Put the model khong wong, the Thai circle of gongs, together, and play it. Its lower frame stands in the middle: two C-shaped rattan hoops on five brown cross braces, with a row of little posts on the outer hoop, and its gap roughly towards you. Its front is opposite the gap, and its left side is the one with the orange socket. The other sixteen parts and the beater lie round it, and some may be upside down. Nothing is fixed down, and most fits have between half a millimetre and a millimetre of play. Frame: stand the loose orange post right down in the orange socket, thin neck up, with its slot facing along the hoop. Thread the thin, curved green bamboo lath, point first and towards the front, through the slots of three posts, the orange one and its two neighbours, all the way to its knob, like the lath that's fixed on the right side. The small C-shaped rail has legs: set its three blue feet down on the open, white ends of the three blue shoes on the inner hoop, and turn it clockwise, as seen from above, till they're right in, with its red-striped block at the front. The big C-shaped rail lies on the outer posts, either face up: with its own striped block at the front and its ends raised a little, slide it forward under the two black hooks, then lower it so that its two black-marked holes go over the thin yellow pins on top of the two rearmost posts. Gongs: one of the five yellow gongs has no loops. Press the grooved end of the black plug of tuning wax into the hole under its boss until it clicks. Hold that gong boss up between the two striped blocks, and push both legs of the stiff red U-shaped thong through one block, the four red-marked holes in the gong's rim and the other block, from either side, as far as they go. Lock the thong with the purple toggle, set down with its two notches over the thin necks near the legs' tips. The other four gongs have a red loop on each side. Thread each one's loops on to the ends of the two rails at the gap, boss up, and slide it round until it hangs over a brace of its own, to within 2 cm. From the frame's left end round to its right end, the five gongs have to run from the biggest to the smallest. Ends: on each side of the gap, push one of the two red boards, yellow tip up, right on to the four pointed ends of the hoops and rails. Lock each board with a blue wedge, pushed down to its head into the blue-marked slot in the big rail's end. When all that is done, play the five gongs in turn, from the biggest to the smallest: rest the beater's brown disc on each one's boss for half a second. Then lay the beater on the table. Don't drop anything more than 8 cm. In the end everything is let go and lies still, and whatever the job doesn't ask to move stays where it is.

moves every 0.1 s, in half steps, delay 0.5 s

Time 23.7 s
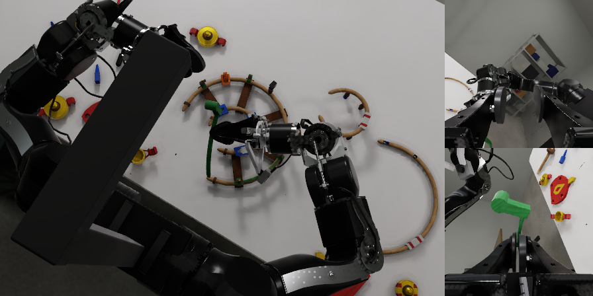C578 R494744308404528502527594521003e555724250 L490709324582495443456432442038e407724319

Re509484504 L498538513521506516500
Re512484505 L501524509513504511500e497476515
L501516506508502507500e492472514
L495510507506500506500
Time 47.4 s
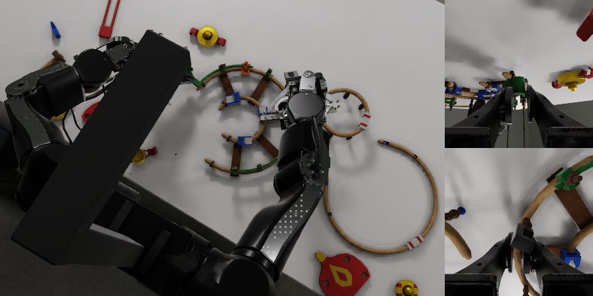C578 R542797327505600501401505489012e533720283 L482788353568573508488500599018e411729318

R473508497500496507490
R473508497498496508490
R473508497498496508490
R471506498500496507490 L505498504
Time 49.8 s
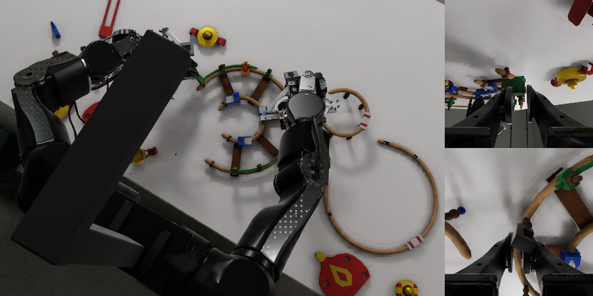C578 R542797327505600501401505489011e533720283 L485788356568573506491500600018e415727322

R473508497498496508490
R473508497498496508490
R471506498500496507490 L505502504
R471506498500496507490 L511502510
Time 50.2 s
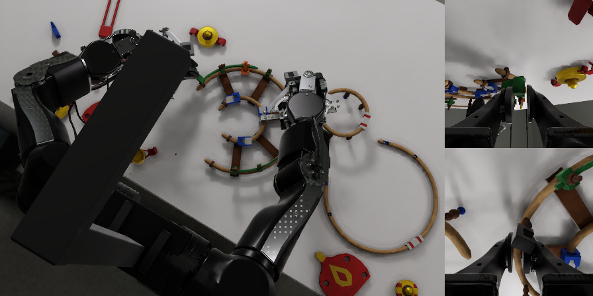C578 R542797327505600501401505489011e533720283 L485788356568573506491500600018e415727322

R475508496500496507490 L515500514
R473508497498496508490 L519498517500502500500
R475508496498496508490 L519498517e525486523
R471506498500494507490 L520498518502502499500e525484523
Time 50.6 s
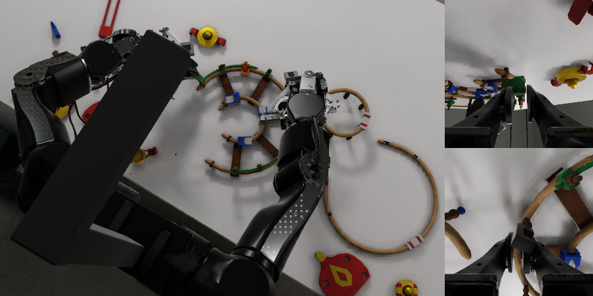C578 R542797327505600501401505489011e533720283 L485788356568573506491500600018e416727322

R471506498500494507490 L517498518
R473508497500496507490 L521498516502504499500
R473508497498496508490 L519498512
R473508497498496508490 L516498512
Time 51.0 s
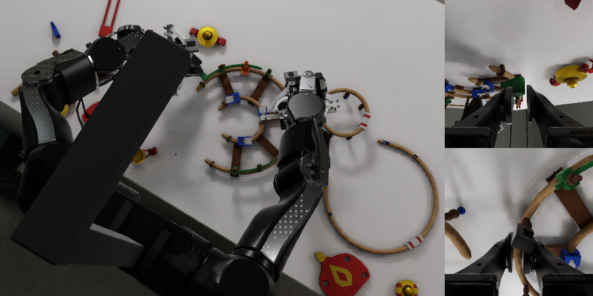C578 R542797327505600501401505489011e533720283 L489788358569573505492501600018e419727324

R471506498500494507490 L508500507
R471506498500494507490 L504500502
R475508496500496507490
R475508496500496507490
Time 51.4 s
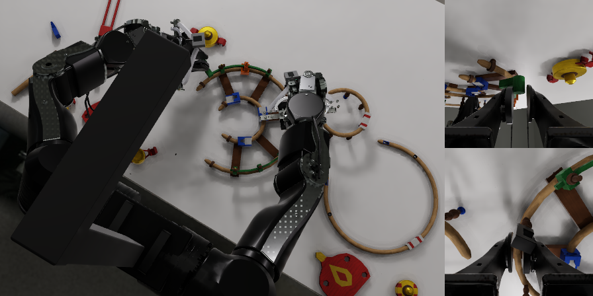C578 R542797327505600501401505489011e533720283 L492788361569572504494500600017e423725327

R475508496498496508490
R473508497498496508490
R471506498500496507490
R471506498499496505490
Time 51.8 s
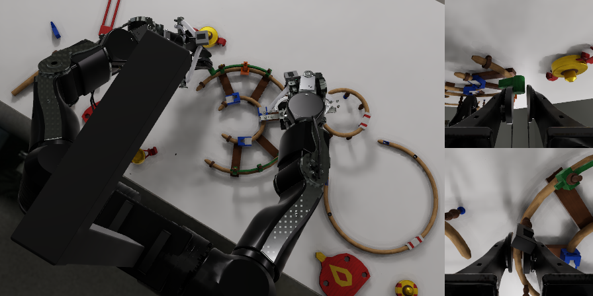C578 R542797327505600501401505489011e533720283 L493788362569572504494500600017e425726327

R475508496499496505490
R475508496498496508490
R473508497498496508490
R471506498500494507490
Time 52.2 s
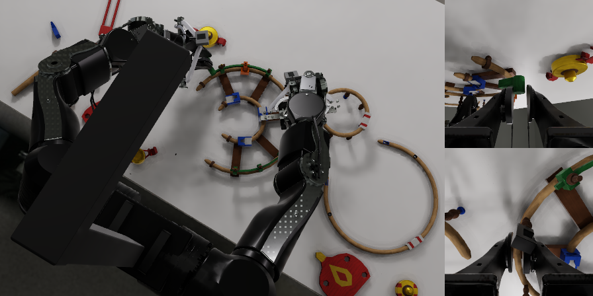C578 R542797327505600501401505489011e533720283 L493788362569572504494500600017e425726327

R473506497500494507490
R475508496500496507490
R475508496498496508490
R473508497498496508490
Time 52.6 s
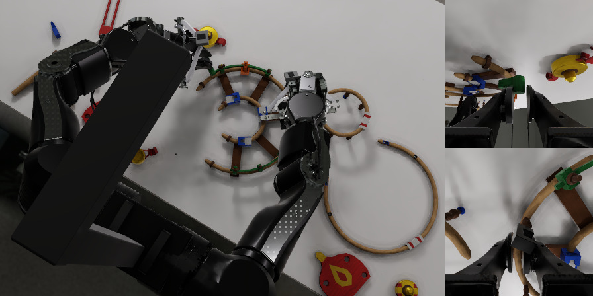C578 R542797327505600501401505489011e533720283 L493788362569572504494500600017e425725327

R473506497500496507490 L505500504
R471506498499496505490 L509500504
R475508496499496505490 L516498507500502500500
R475508496498496508490 L519498509
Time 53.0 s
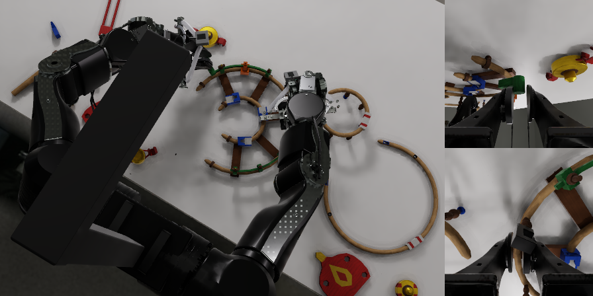C578 R542797327505600501401505489011e533720283 L493788362569572504494500600017e426725327

R475508496498496508490 L522496510502502499500
R471506498500494507490 L521496508
R471506498499494505490 L513496506
R475508496499496505490 L506496503
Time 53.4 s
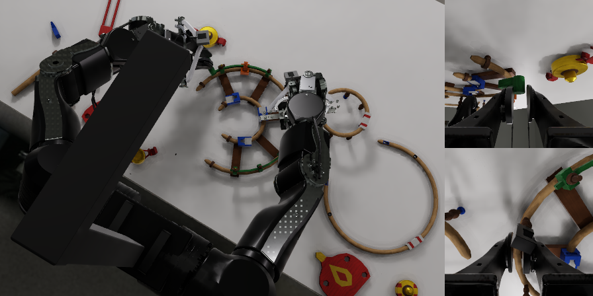C578 R542797327505600501401505489011e533720283 L493788362569573503495501600017e427725328

R475508496497496506490 L504496502
R475508496497496506490 L504498502
R471506498500494507490 L504498502
R471506498500494507490 L503498501
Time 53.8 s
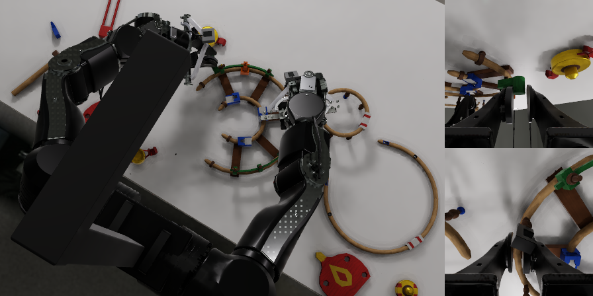C578 R542797327505600501401505489011e533720283 L496788363568573503496500600017e430725328

R475508496500496507490 L503496501
R475508496498496508490
R475508496498496508490
R471506498500494507490
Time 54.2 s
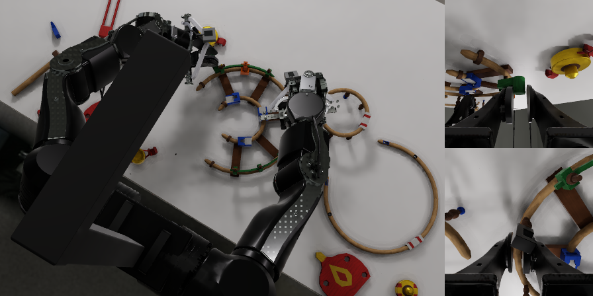C578 R542797327505600501401505489011e533720283 L496788363569573502496501600017e430725328

R471506498499494505490
R475508496499496505490
R475508496498496508490
R475508496498496508490
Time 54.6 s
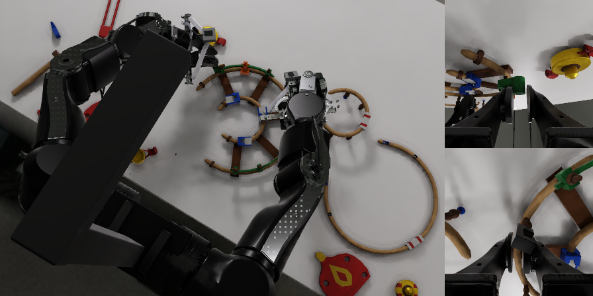C578 R542797327505600501401505489011e533720283 L496788364569573502496501600017e431725328

R473506497500494507490 L501500502500500500514
R471506498499494505490 L501500502500500500506
R475508496499496505490
R475508496497496506490 L499504494
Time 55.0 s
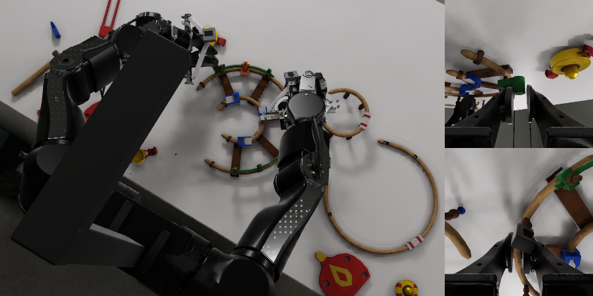C578 R542797327505600501401505489011e533720283 L496788364568573502496500600017e431725329

R475508496498496508490 L499504494
R471506498500496507490 L500504496
R473506497500496507490 L498502497
R475508496500496507490 L489496497
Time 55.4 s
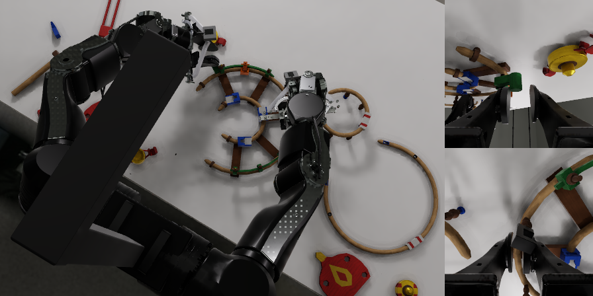C578 R542797327505600501401505489011e533720283 L497788364569573503496500600024e431725329

R475508496498496508490 L480488498
R475508496498496508490 L464472498498498501500
R473506497500494507490 L452460500
R471506498499496505490 L460472495498480513500
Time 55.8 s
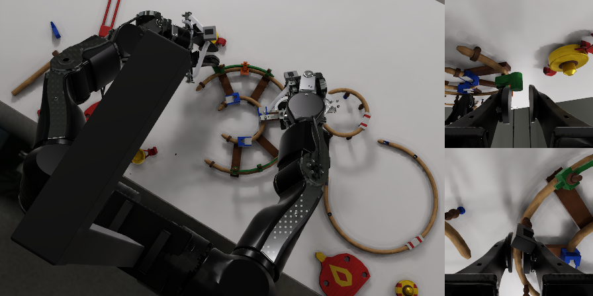C578 R542797327505600501401505489011e533720283 L497787364569572503496500600024e430725329

R475508496497496506490 L474488487494464525500
R475508496497496506490 L496498461488458530500
R473506497500496507490 L503504454485450534500
R473506497500496507490 L509508453484452532500
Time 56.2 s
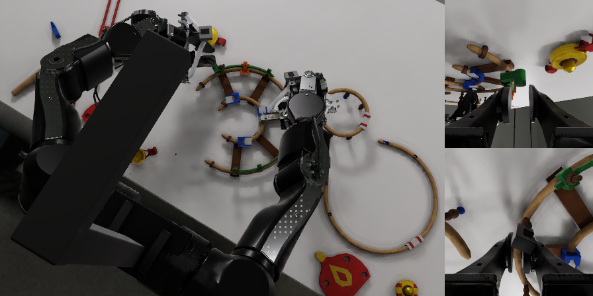C578 R542797327505600501401505489011e533720283 L493783363569572501496501600024e425724328

R475508496500496507490 L515510454485456530500
R475508496498496508490 L519528466491470519500
R475508496498496508490 L519548477494484513500
R473506497500494507490 L510558489495494507500
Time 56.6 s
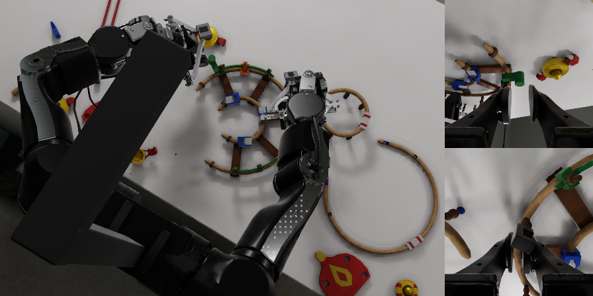C578 R542797327505600501401505489011e533720283 L489782360547586518461502592024e420723327

R473506497499494505490 L509558495
R475508496499496505490 L505544497
R475508496497496506490 L504532495
R475508496497496506490 L505524497
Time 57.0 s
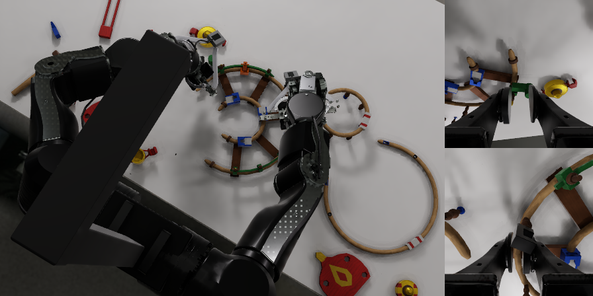C578 R542797327504600501401505489011e533720283 L491787355528594521440500580024e426726327

R473506497500496507490 L503524498
R473506497500494507490 L502520496
R475508496500496507490 L502518496
R475508496497496506490 L502510496
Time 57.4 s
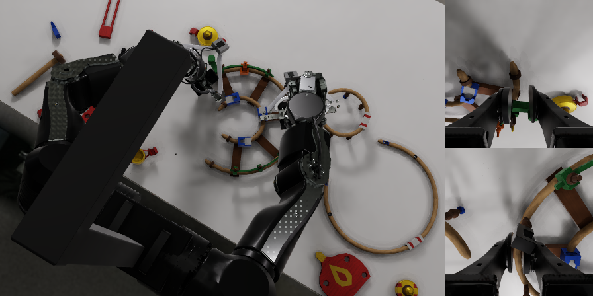C578 R542797327505600501401505489011e533720283 L492796355527594520439500579024e430730325

R475508496497496506490 L500506496
R473506497500496507490 L500504496
R473506497500494507490 L500504496
R475508496498496508490 L500504496
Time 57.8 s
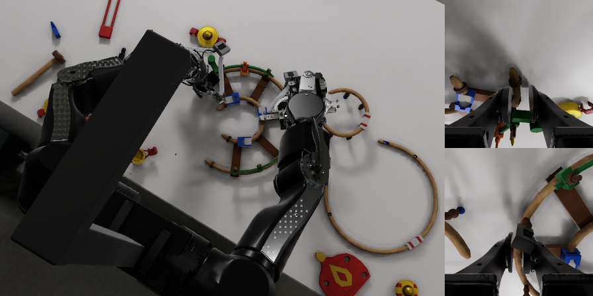C578 R542797327505600501401505489011e533720283 L493799355527594520439500579024e432731324

R475508496497496506490 L500504496
R473506497499496505490 L500504496
R473506497499496505490 L500504496
R475508496500496507490 L498502497
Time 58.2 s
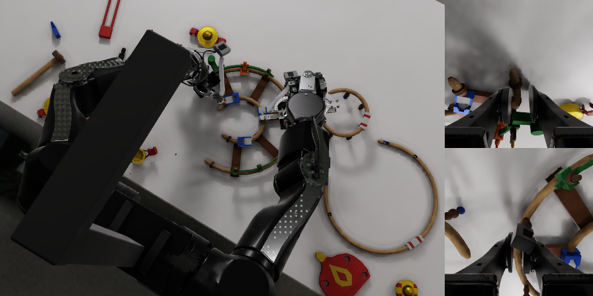C578 R542797327505600501401505489011e533720283 L493799355527594521439500579024e433731324

R475508496498496508490 L498502497
R475508496498496508490 L498502497
R473506497500494507490
R473506497499494505490
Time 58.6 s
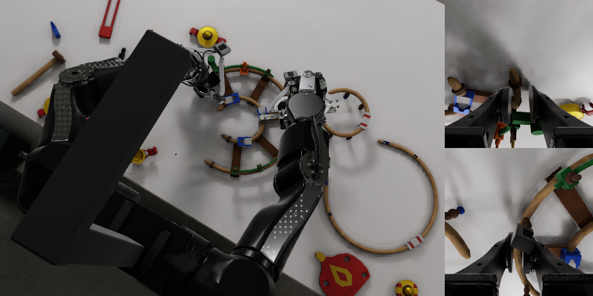C578 R542797327505600501401505489011e533720283 L493799355527594521439500579024e433731324

R475508496499496505490
R476508495498496508490
R476508495498496508490
R473506497500496507490 L499502498500500500477
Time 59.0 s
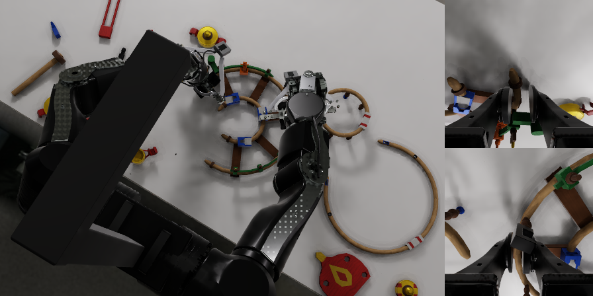C578 R541797327505600501401505489011e533720283 L493799355527594521439500579024e433731324

R475506496499496505490 L499502498500500500477
R476508495497496506490 L497502499499498503490
R476508495497496506490 L498502501499498503490
R475506496499494505490 L498502501500498500490
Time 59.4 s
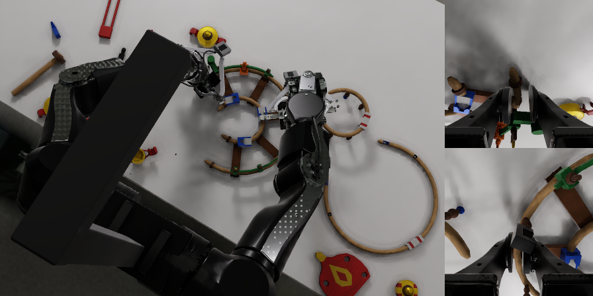C578 R541797327504600501401504489011e533720283 L493799355527594521439500580024e433731324

R475506496499494505490
R476508495497496506490
R476508495497496506490
R475506496499496505490
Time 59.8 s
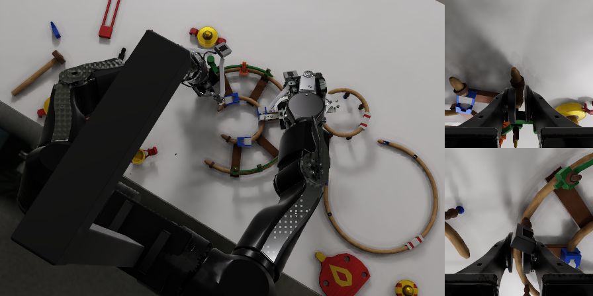C578 R541797327504600501401505489011e533720283 L493799355528594521440500580011e433731324

R475506496500494507490
R476508495497496506490
R476508495497496506490
R475506496500494507490
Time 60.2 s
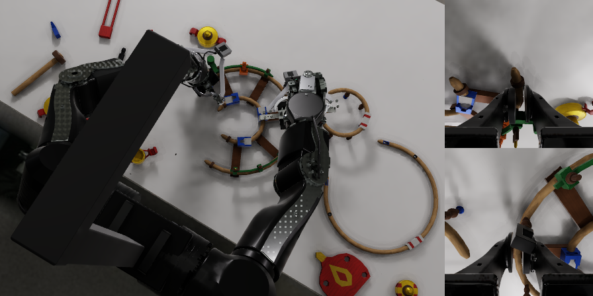C578 R541797327505600501401505489011e533720283 L493799355528594521440500580011e433731324

R475506496500494507490
R476508495497496506490
R476508495497496506490
R475506496499496505490
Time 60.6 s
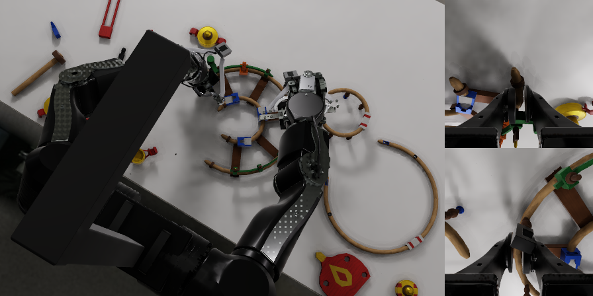C578 R541797327505600501401505489011e533720283 L493799355528594521440500580011e433731324

R475506496499496505490
R476508495497496506490
R476508495497496506490
R475506496500494507490
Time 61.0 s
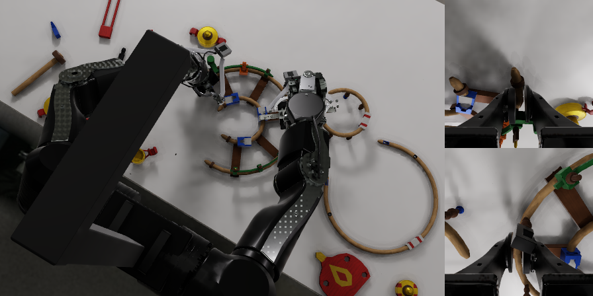C578 R541797327504600501401505489011e533720283 L493799355528594521440500580011e433731324

R475506496500494507490
R476508495499496505490
R476508495497496506490
R476508495497496506490
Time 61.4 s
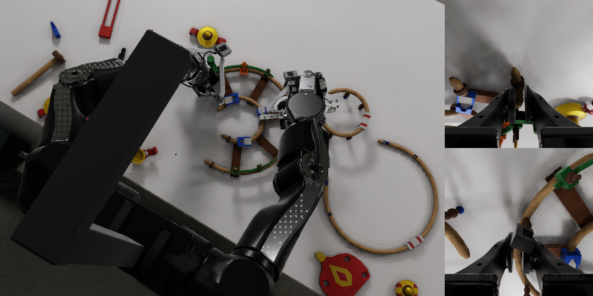C578 R541797327505600501401505489011e533720283 L493799355528594521440500580011e433731324

R475506496499496505490
R475506496499496505490
R476508495497496506490
R476508495497494506490
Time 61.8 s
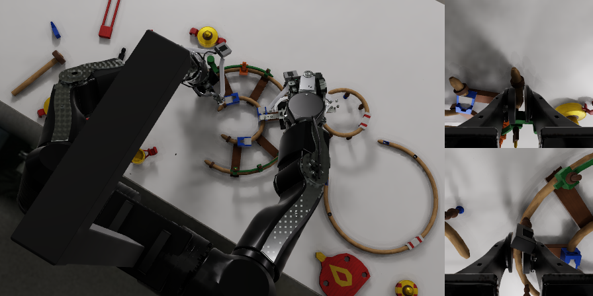C578 R541797327505600501401505489011e533720283 L493799355528594521440500580011e433731324

R475506496500494507490
R475506496500494507490
R476508495497496506490
R476508495497496506490
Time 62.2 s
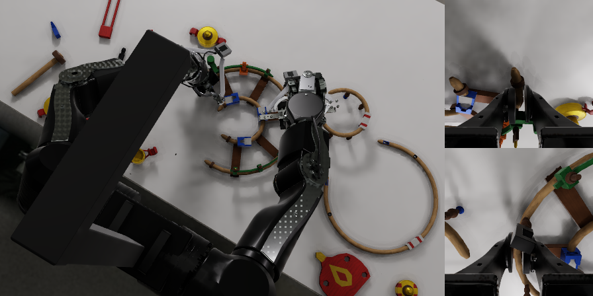C578 R541797327505600501401505489011e533720283 L493799355528594521440500580011e433731324

R475506496499496505490
R475506496499496505490
R476508495499496505490
R476508495497494506490
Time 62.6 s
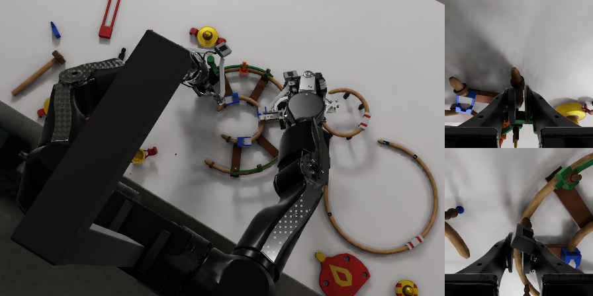C578 R541797327504600501401505489011e533720283 L493799355528594521440500580011e433731324

R476508495497494506490
R475506496500494507490
R475506496500496507490
R476508495497496506490
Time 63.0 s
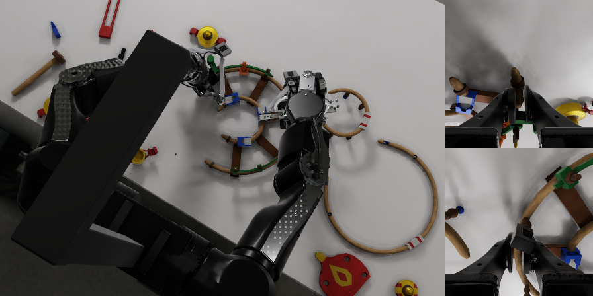C578 R541797327505600501401505489011e533720283 L493799355528594521440500580011e433731324

R476508495497496506490
R475506496499496505490
R475506496499496505490
R476508495497496506490
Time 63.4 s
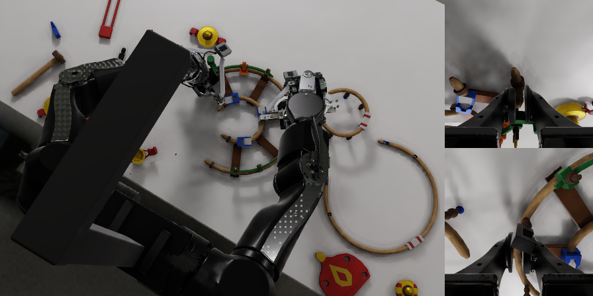C578 R541797327505600501401505489011e533720283 L493799355528594521440500580011e433731324

R476508495497494506490
R475506496500494507490
R475506496500494507490
R476508495499496505490
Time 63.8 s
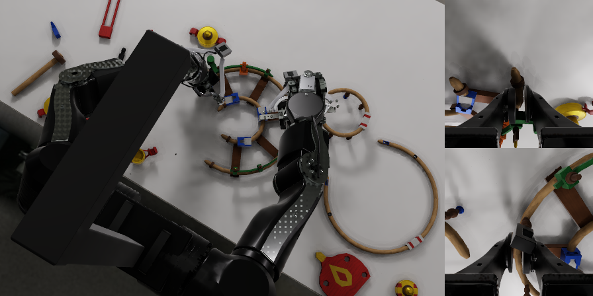C578 R541797327505600501401505489011e533720283 L493799355528594521440500580011e433731324

R476508495497496506490
R476508495497496506490
R475506496499496505490
R475506496499496505490
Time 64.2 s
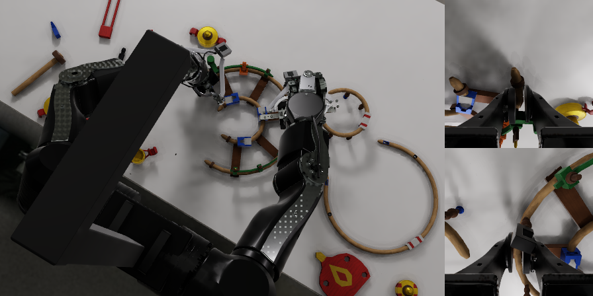C578 R541797327505600501401505489011e533720283 L493799355528594521440500580011e433731324

R476508495497496506490
R476506495497494506490
R475506496499494505490
R475506496499496505490
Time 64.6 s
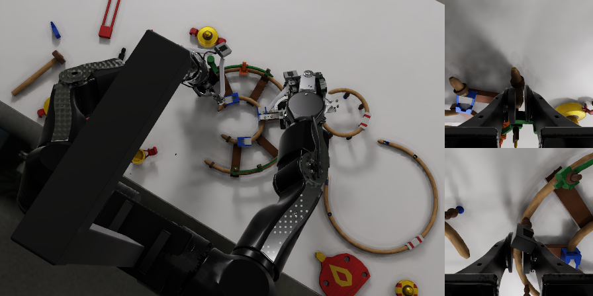C578 R541797327505600501401505489011e533720283 L493799355528594521440500580011e433731324

R476508495497496506490
R476508495497496506490
R475506496500494507490
R475506496500494507490
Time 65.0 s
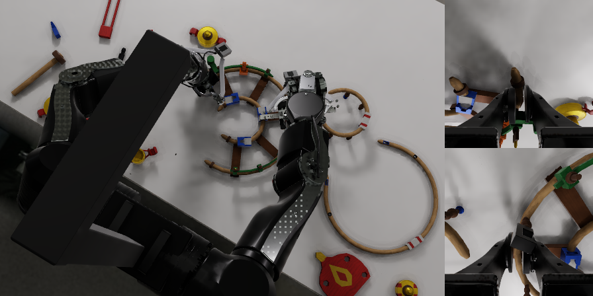C578 R541797327505600501401505489011e533720283 L493799355528594521440500580011e433731324

R476508495497496506490
R476508495497496506490
R475506496499494505490
R475506496499494505490
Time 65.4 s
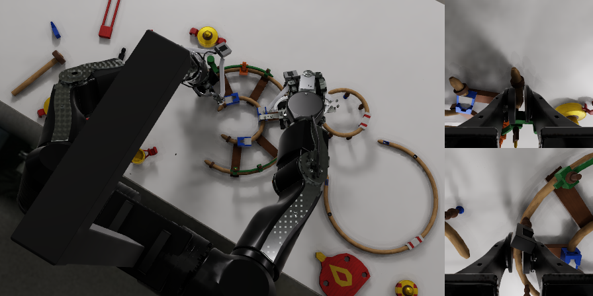C578 R541797327505600501401505489011e533720284 L493799355528594521440500580011e433731324

R476508495497496506490
R476508495497496506490
R475506496499496505490
R475506496500496507490
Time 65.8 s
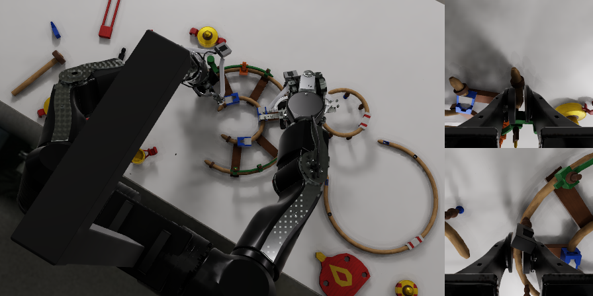C578 R541797327505600501401505489011e533720284 L493799355528594521440500580011e433731324

R476508495500496507490
R476506495497494506490
R476508495497496506490
R474504495498494508490 L494500497500496500490
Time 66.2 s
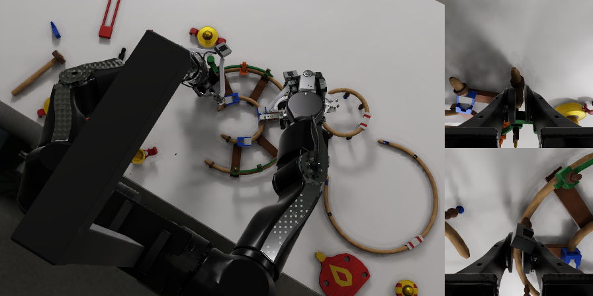C578 R541797327505600501401505489011e533720284 L493799355528594521440500580011e433731324

R474502495498494508490 L487498494500492500490
R477502493497496506490 L483500487498488501490
R479504492497498506490 L480500482498488501490
R482504492497498506490 L479498480498488501490
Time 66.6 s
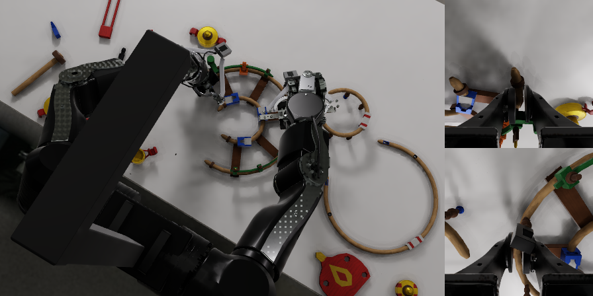C578 R541797327505600501401505489011e533720283 L493799355528594521440500580011e432731324

R483504491496498505490 L478500478497486499490
R487504489496498505491 L478500478497486499490
R488504491 L478500478498486501490
R492504491 L480500477498488501490
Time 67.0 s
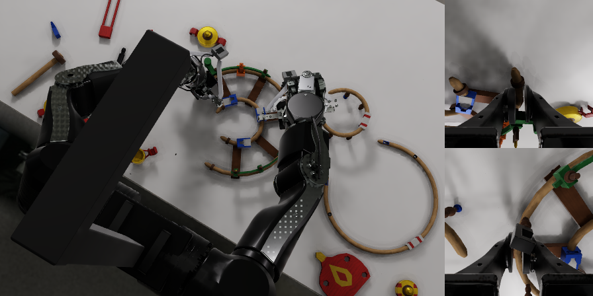C578 R540797327504600502401504488011e533721283 L491799353526594523436499577011e430732323

R493502492 L478500478498488501490
R496502493 L480500482497490499490
R500502496 L482500485497490499490
R502502496 L486500492498494501490e489508485
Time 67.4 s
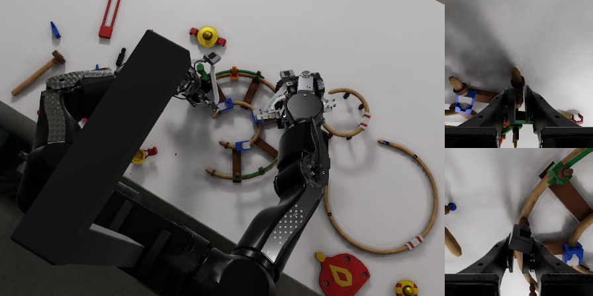C578 R539797328502600502401502487010e533721283 L487799349524594525429500570011e425733321

R503502498 L491500496e494506490
R503502498 L495500499
R505502497 L496498500
R505502497 L496500500
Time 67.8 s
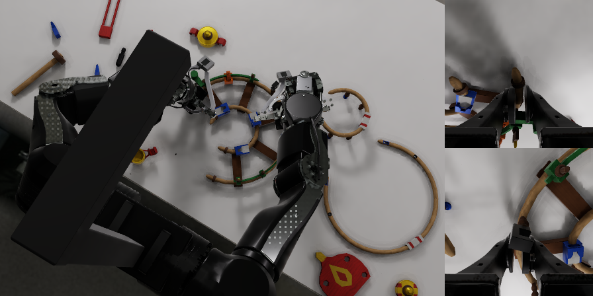C578 R537797327500600501401500485010e533721283 L485799345523593527425500566011e422734318

R503502498 L496500500
hold
R503502498
hold
